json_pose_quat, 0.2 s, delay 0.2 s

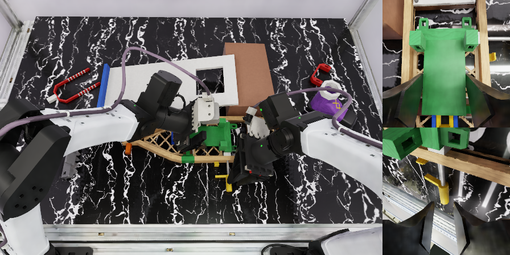R 192 -134 40, -3 52 -86, -3 -86 -52, 26. L 311 -53 42, 3 -83 -55, -100 0 -4, 58. Camera -10 -11 724, 45 -1 -89, 0 -100 1
{"right": {"position": [0.192, -0.134, 0.040], "rotation": [0.268, -0.963, 0.011, 0.017], "gripper": 0.026}, "left": {"position": [0.311, -0.053, 0.042], "rotation": [0.321, 0.616, -0.629, 0.348], "gripper": 0.058}}

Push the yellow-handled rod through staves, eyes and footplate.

{"right": {"position": [0.197, -0.127, 0.027], "rotation": [0.296, -0.955, -0.001, 0.014], "gripper": 0.025}, "left": {"position": [0.311, -0.054, 0.042], "rotation": [0.324, 0.617, -0.627, 0.349], "gripper": 0.045}}
